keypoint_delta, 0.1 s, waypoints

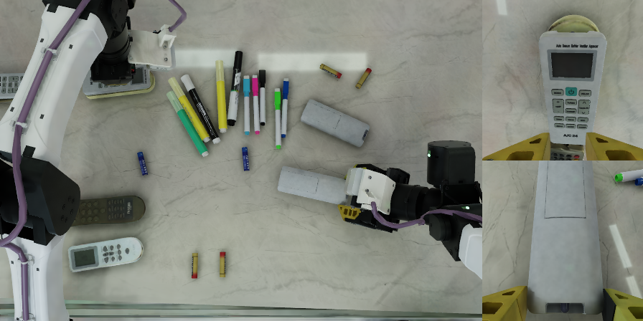R 173 803 102, -71 66 23, 24 -8 97, 44. L -225 755 316, -19 98 6, 10 8 -99, 21. Camera 847, -1 98 20, 100 1 0

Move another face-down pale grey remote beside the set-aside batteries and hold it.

R472484488505495561523490532 L499500499502501505502501496
